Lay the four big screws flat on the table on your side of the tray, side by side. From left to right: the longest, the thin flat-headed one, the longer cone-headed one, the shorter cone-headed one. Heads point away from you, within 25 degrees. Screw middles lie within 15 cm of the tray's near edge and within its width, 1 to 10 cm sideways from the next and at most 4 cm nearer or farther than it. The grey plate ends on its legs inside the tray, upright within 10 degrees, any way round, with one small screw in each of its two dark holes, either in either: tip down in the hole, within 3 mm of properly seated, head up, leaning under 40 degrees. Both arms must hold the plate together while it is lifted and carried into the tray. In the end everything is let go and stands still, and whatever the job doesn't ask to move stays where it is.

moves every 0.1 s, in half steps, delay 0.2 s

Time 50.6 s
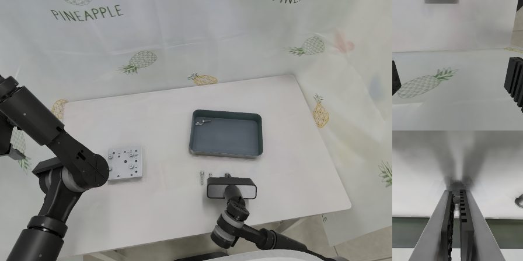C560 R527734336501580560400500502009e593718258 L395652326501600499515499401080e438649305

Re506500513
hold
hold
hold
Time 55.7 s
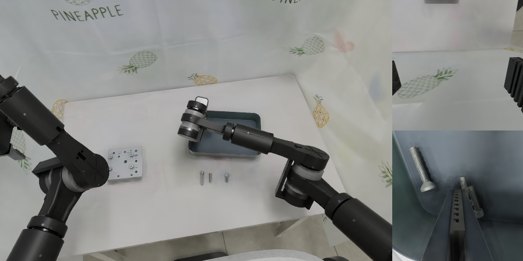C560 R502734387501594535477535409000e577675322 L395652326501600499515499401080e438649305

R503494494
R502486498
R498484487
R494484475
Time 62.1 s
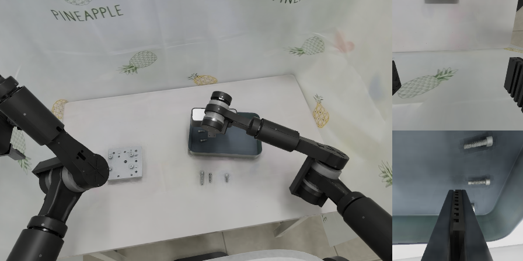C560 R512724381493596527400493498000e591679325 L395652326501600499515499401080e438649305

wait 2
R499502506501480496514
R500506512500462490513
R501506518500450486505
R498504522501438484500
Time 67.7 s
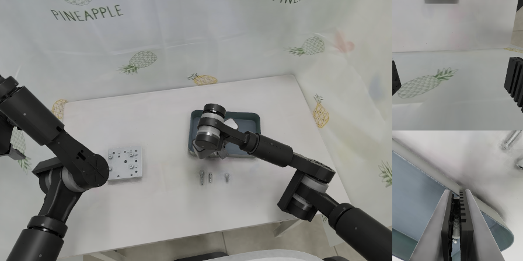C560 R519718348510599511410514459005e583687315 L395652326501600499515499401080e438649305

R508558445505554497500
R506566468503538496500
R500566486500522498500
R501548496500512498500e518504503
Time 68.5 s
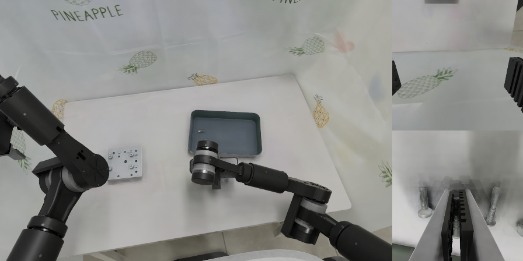C560 R520734334516598509401516502005e583696305 L395652326501600499515499401080e438649305

R502500500500500500508e506494509
Re506494509
hold
hold
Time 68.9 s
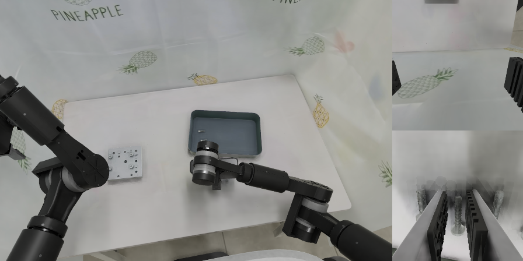C560 R520735334516598508401516502013e584696306 L395652326501600499515499401080e438649305

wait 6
R500482500
R502462502498500502500
R524444523496502509487
R547432543496504513487e549478545
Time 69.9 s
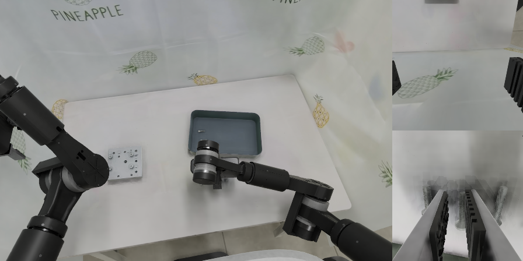C560 R521732335516598508401516502013e587694309 L395652326501600499515499401080e438649305

R574452566494504513500e578478551
R594470586496506513500
R599480583496506511500
R594484576494504509500
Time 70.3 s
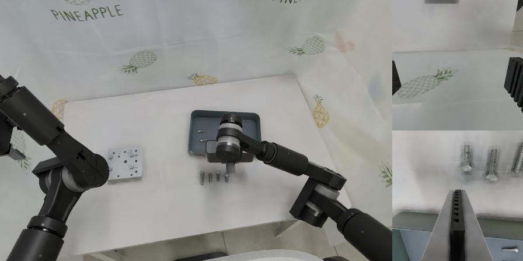C560 R534721346506600503400506504000e597691316 L395652326501600499515499401080e438649305

R573506560497506506500
R550526541
R525544517
R508554501
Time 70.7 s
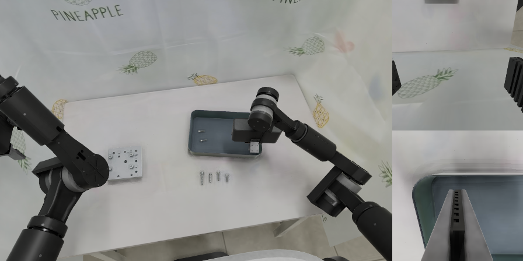C560 R548721359501600501400501506000e611691318 L395652326501600499515499401080e438649305

R502538486
R502518478
R498506475
R499502471
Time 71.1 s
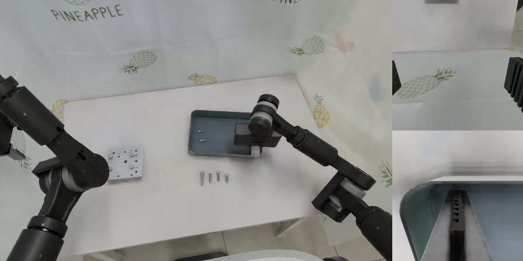C560 R549729358501600501400501506000e614693315 L395652326501600499515499401080e438649305

R498502475
R498502479
R499502486
R500502490
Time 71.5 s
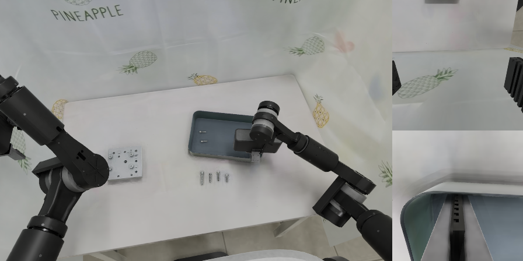C560 R549729353501600500400501506000e614695313 L395652326501600499515499401080e438649305

R500486498
R501470506
R499460508
R497454506
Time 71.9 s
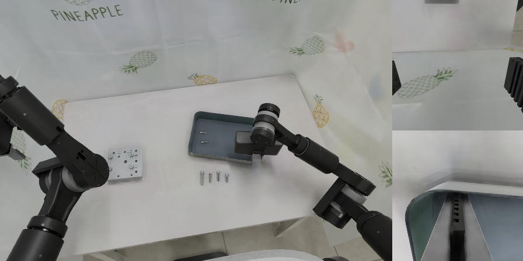C560 R550727352502600500400502506000e614695314 L395652326501600499515499401080e438649305

R497464504
R498476502
R498486500
R498490502
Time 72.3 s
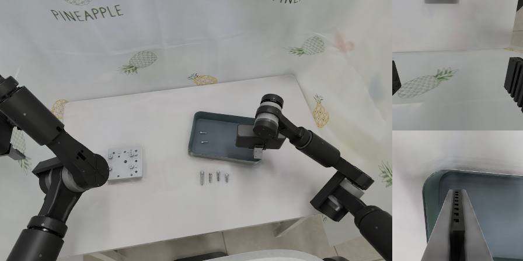C560 R550720353502600500400502506000e612692316 L395652326501600499515499401080e438649305

R500496500
hold
hold
hold
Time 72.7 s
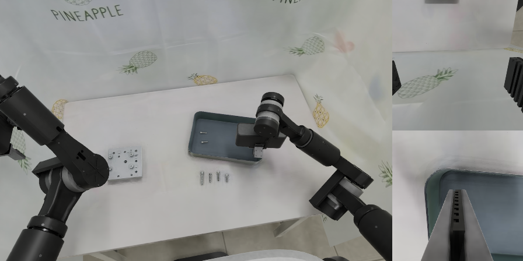C560 R550719353501600500400501506000e612692317 L395652326501600499515499401080e438649305

L500500502e500500500
L499502506496496499500e500496502
L496504509492492501500e500494502
L495506515488490500500e499490504
L496508522486488501500e497486504
L497510526483486503500e497484504
L499512530479484502500e497480506
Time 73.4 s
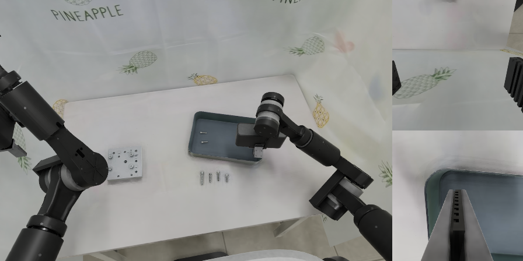C560 R550719353501600500400501506000e612692317 L394654329501600491523491403080e438647306

L500514535477484504500e497476506
L502516537478484508500e497474506
L506520538478484510500e497474506
L511522539476486512500e495472505
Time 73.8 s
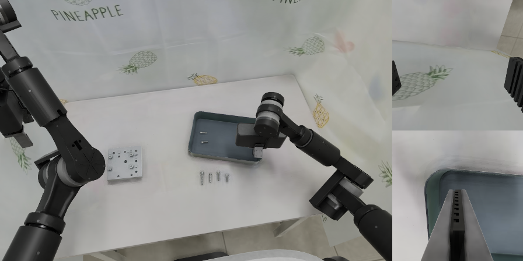C560 R550719353501600500400501506000e612692317 L394657336499597475537477410080e437642307

L517524542479488515500e495470505
L521524542481492517500e495470505
L527526541482494519500e495468505
L533524540486494520500e495468505
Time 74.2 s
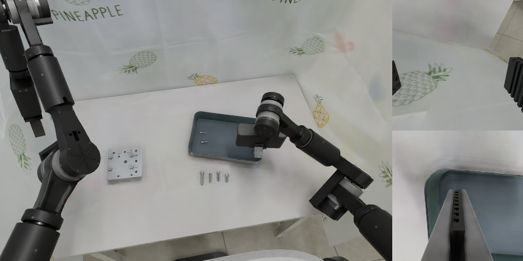C560 R550719353501600500400501506000e612692317 L397662345491591459550468420080e436637308

L542524538488498520500e493468505
L546524537492502521500e493468503
L551522533496502522500e495468503
L558520529500504520500e495468503
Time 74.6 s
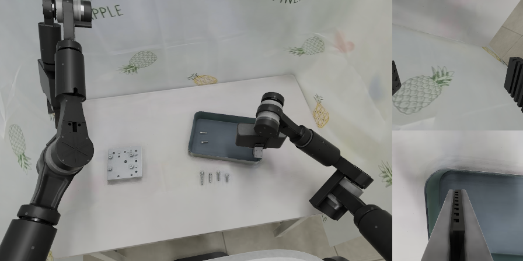C560 R550719353501600500400501506000e612692317 L405668353478584451559471424080e435630309

L563518525503508519500e498472502
L564516519505506517500e493472503
L560510515509508516500e496474501
L559506512512508514500e498478500
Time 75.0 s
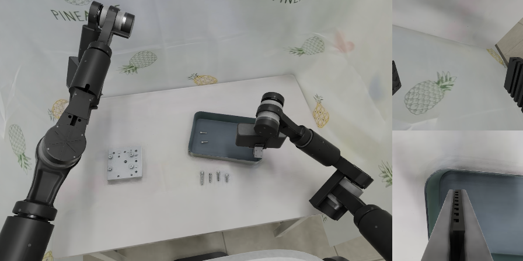C560 R550719353501600500400501506000e612692317 L418673359464581453560482422080e434624309

L578518508511508506500e494470501
L558508504510508510500e500470500
L542498505512506510500e498478500
L543500499511508506500e494484501
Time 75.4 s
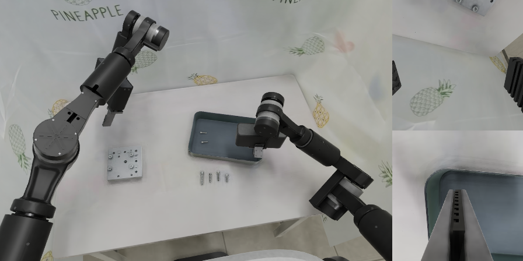C560 R550719353501600500400501506000e612692317 L430675361454580462558495419080e433620309

L537500498508506503500e494488501
L527500497506504501500e502492498
L514500499e498494500
L504500499e502498498
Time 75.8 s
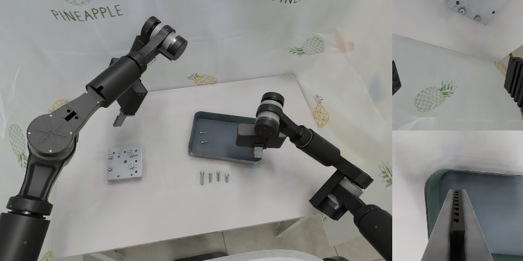C560 R550719353501600500400501506000e612692317 L438675361450581469555503417080e432617309

hold
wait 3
L500502500e504504499
L498510498501498504500e502512500
L501522494503498509500e500520500
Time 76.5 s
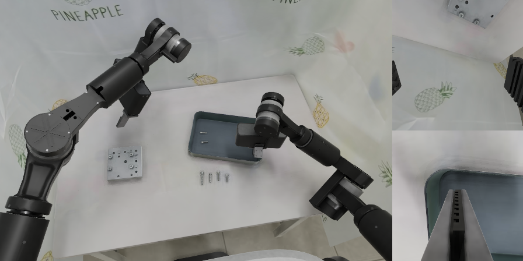C560 R550719353501600500400501506000e612692317 L439675361450581470555503416080e432617309

L502534490505498509500e496528501
L502542488506496509500e489538502
L504548487508496512500e492548501
L509556483510494512500e492556499
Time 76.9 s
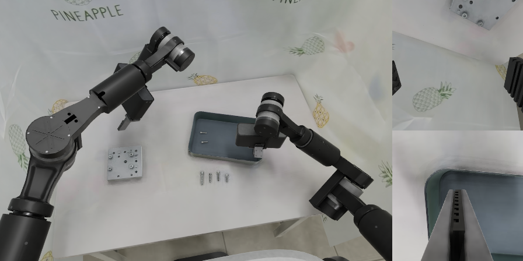C560 R550719353501600500400501506000e612692317 L439682360444578473557513419080e430624310

L511560484514494511500e488562498
L513562484521494510500e483568495
L519564483525492507500e483574491
L523562486528488503500e486580487
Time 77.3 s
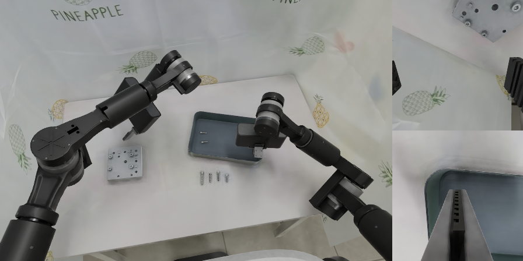C560 R550719353501600500400501506000e612692317 L441692357438576480559528424080e428634309

L525558486533486500500e487584481
L527554485535484496500e484586477
L527550485540478493500e483588473
L523542486545474488500e484590467
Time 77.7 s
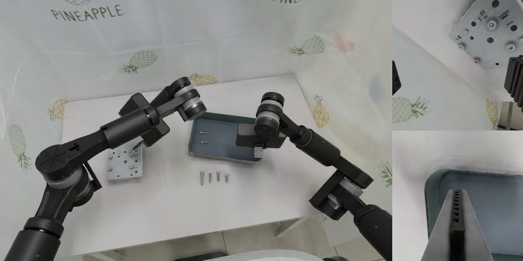C560 R550719353501600500400501506000e612692317 L445703355438578494566547442080e424651305

L519536483544470483500e482590462
L511530484544462479500e485588457
L501522484545458477500e486586453
L489518482543454477500e487582449
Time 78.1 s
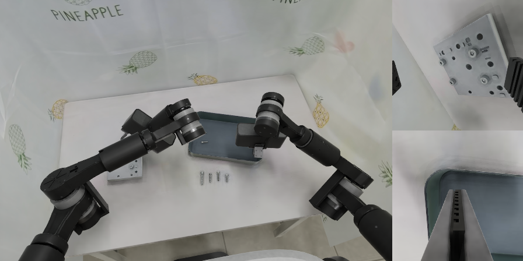C560 R550719353501600500400501506000e612692317 L449709354446584510581555480080e421669298

L479514480543450477500e489578445
L469510478541446477500e492574444
L460508475536446478500e492566444
L450506473534446480500e492560444
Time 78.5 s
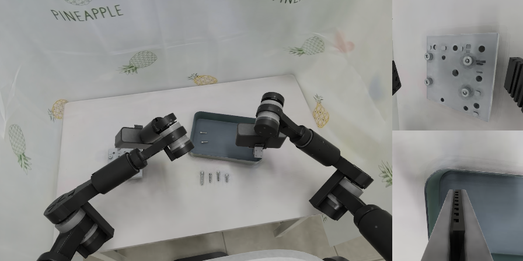C560 R550719353501600500400501506000e612692317 L445710351454586521587539530080e418685288

L446508470530446481500e493554446
L447508468527450483500e495548448
L446506470523456486500e496540453
L452506471518462489500e497532461
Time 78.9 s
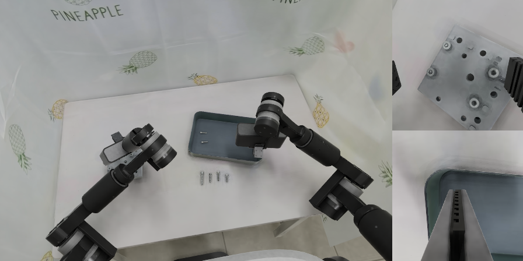C560 R550719353501600500400501506000e612692317 L434710345457587525570515569080e417696277

L460506475514468492500e498524467
L469506480509476494500e498518475
L484504487507486495500e499512486
L493502495e499504494
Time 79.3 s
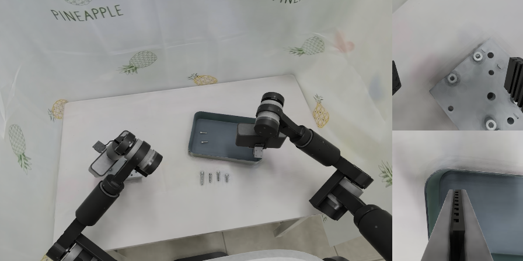C560 R550719353501600500400501506000e612692317 L425711341456586525552502585080e416702271

hold
hold
hold
hold
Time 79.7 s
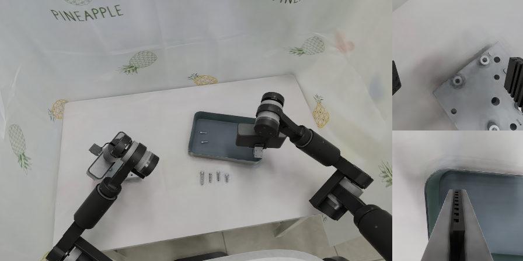C560 R550719353501600500400501506000e611692317 L424711340456587525550500587080e416703269

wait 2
R494482501499494504530 L507502497498500502460
R488466500499486508530 L515504497498500502460
R446468496501472514517 L513502498500500500466
R408474492503462519500 L510502500500500500484e487496506
R387478486506452523500 L504502499500500500494e480494509
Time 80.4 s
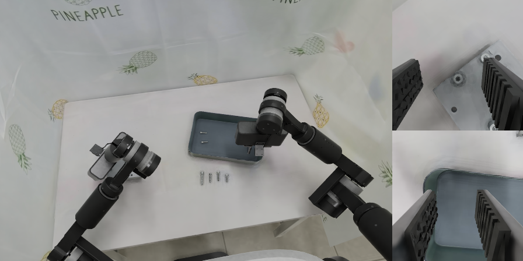C560 R545714352495600500400495495030e609690319 L426711339456586524550501587037e416702269

R378480487510446526500
R379482485514444527500
R381482485515442529500
R383484485519442530500
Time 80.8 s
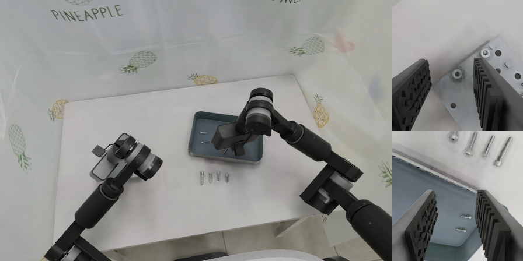C560 R519709350475597501413478455030e602688320 L426712339456586524550501587032e415702270

R386484488523444529500 Le482494509
R387484484525446529500 Le480492511
R383484483527446529500 L495498503
R379484485532450528500 L502500500
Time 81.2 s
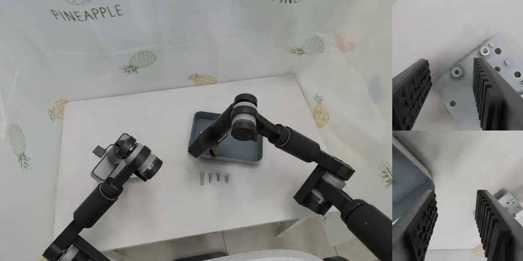C560 R493706347453588501448473419030e596686320 L426712339456586524550501587032e414701271

R377484484534452526500
R379486483530458524500
R381484483529464521500 Le480492509
R399504486520476514500e453478500 Le480492509
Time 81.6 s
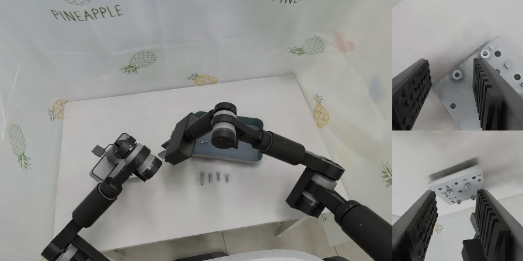C560 R467702344435576500486489402030e588685319 L427712339456586524550501587032e413701271

R415528489511488508500e458482497 L496498501
R440540495506494503500
R460542497
R476532498
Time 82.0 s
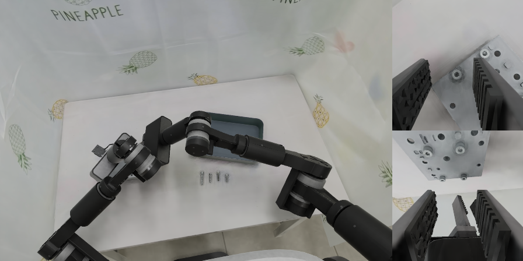C560 R449706342429571500499499400030e579682318 L427712339456586524550501587032e411700272

R485520495e495490505
R490512498e502486513 Le484494507
R496506501 Le484492507
R500504502 L496498501
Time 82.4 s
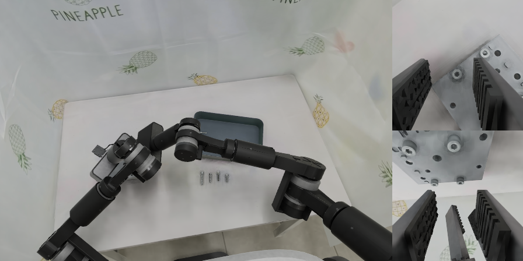C560 R444711341429571499500499400030e576681317 L427712339456587524550501587032e410700272

hold
hold
hold
hold
hold
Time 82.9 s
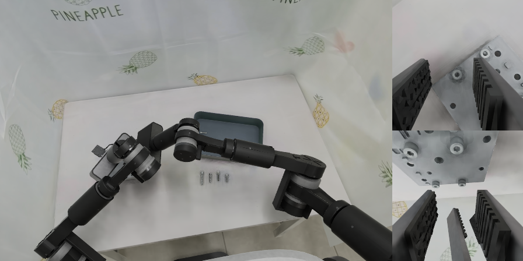C560 R444711341429571499500499400030e576680318 L426712339456586524550501587032e409699273

hold
hold
Le524512488
Le549522474
L507504497
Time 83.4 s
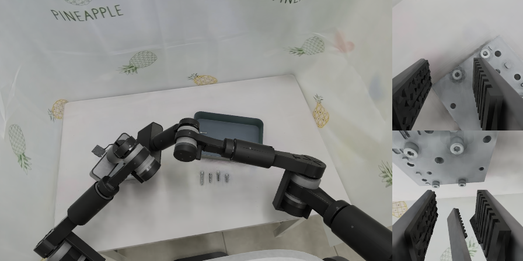C560 R444711341429571499500499400030e576680318 L425711340455586525550501587032e410700273

L505504497
hold
hold
hold
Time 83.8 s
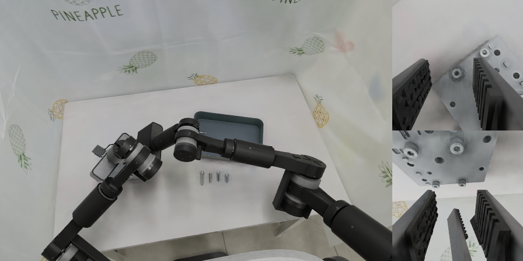C560 R444711341429571499500499400030e576680318 L427712339456586524550501587032e414701271

hold
hold
hold
hold
